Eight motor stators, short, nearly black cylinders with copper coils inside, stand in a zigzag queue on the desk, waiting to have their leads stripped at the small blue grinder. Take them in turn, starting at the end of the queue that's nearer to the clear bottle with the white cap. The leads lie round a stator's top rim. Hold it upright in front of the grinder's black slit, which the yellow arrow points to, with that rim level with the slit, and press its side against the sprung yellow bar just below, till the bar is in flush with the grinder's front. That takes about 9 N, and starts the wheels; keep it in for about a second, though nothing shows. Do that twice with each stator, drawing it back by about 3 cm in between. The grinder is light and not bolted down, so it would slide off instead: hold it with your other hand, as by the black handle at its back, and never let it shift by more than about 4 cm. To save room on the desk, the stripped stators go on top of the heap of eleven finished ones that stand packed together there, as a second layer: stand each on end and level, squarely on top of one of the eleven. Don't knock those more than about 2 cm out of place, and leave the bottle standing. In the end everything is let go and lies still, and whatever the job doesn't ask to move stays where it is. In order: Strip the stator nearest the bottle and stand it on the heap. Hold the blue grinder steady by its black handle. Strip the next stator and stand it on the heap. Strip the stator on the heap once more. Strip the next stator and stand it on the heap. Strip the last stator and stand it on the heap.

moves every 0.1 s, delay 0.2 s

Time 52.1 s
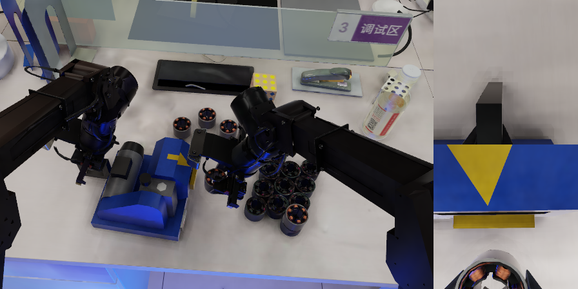C554 R509665345453588506516502599044 L444667355468595505516500599014

R492499498 L514505495497502494490
R483499500 L514504495497502494490
R476501501 L514504495497502494490
R474502501499500502490 L514505495497502494490
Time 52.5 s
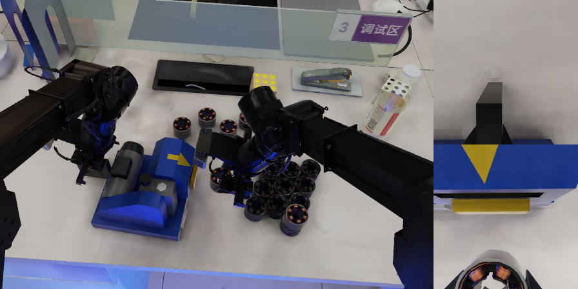C554 R509664345453588507515501599044 L444667355468595505516500599014

R475501502500500502490 L514504495497502494490
R479500503501500503490 L514504495497502494490
R472500505503498506490 L514504495497502494490
R473499505503498507490 L514504495497502494490
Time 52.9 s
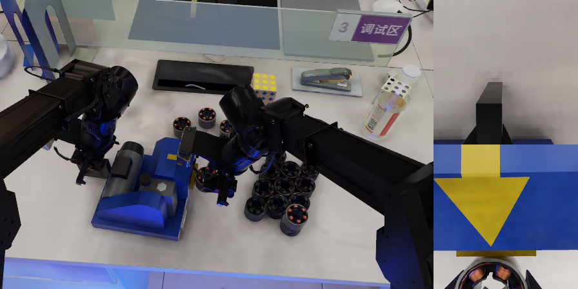C554 R503664345453588505516502599044 L444667355468595505516500599014

R475499505503497508490 L514504495497502494490
R475499504504497508490 L514504495497502494490
R475499504504497508490 L515504495497502494490
R476498504504496508490 L515504495497502494490
